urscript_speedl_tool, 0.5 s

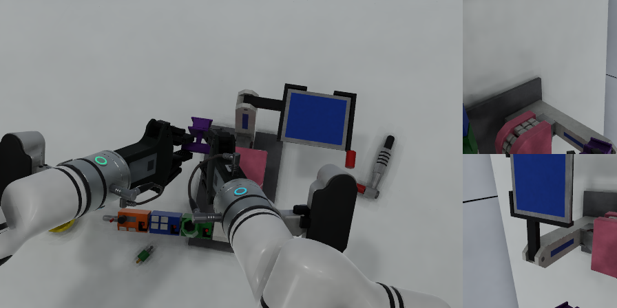R -27 839 295, -25 71 65, -13 64 -75, 29. L -61 844 304, 52 70 48, 12 -62 78, 11. Camera 1029, 0 94 33, 100 0 0

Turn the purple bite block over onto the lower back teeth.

speedl(in_tool([0.001, 0.001, 0.006, 0.01, 0.00, 0.01]), a=5) # right
rq_move(255) # right
speedl(in_tool([0.000, -0.001, 0.000, 0.00, 0.00, 0.00]), a=5) # left
rq_move(255) # left
